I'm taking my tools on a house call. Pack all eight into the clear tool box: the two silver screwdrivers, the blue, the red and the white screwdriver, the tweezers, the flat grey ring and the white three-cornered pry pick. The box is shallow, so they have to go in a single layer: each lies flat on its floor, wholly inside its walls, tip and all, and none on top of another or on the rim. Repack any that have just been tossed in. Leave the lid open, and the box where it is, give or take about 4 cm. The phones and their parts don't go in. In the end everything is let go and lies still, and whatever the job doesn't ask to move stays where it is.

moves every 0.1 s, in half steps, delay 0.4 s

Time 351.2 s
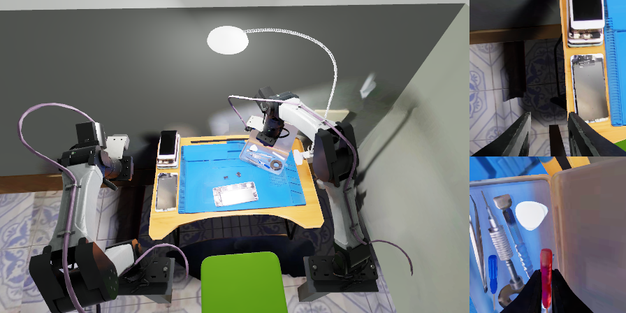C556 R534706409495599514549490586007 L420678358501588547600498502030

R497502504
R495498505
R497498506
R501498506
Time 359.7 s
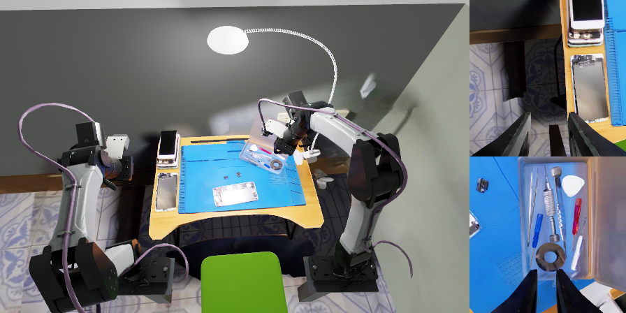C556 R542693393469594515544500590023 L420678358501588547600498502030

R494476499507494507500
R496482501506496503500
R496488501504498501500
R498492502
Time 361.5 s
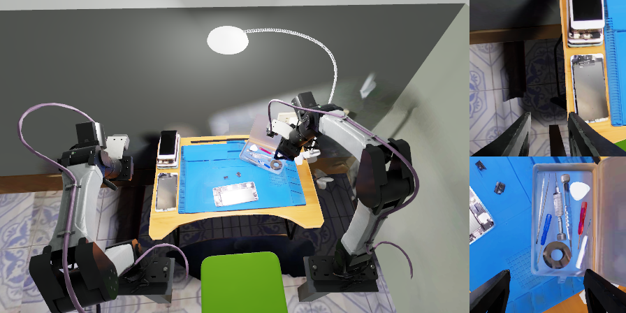C556 R542691390461591515540502591059 L420678358501588547600498502030

R500492500
R500492500
R500492500
R500492500
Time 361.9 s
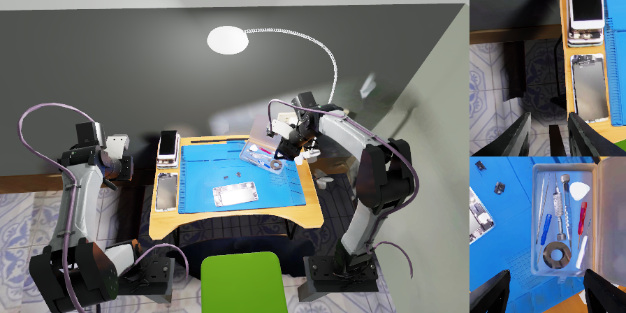C556 R542691390461591515540502591059 L420678358501588547600498502030

R500492500
R498492498
R498492498
R500492498
R500492500
done
